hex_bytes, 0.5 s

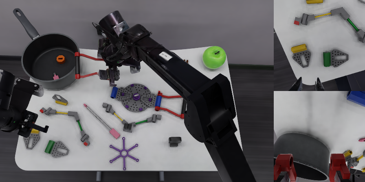R -104 723 424, -49 86 15, 7 21 -97, 52. L -282 687 222, 7 97 21, 94 1 -33, 15. Camera 841, 1 91 42, 100 -2 0

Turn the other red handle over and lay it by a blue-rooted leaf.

93E98F93171BA9EAEBE0D802807800800800800D58
